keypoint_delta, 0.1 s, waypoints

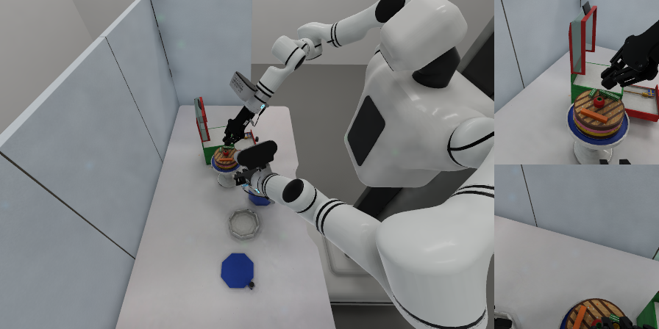R -68 533 542, -58 77 -27, -42 0 91, 13. L -15 555 423, -37 64 67, 87 0 49, 16. Camera 730, 0 77 64, 100 0 0

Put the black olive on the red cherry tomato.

R496502486495501512506501488 L501500501495500498503500502
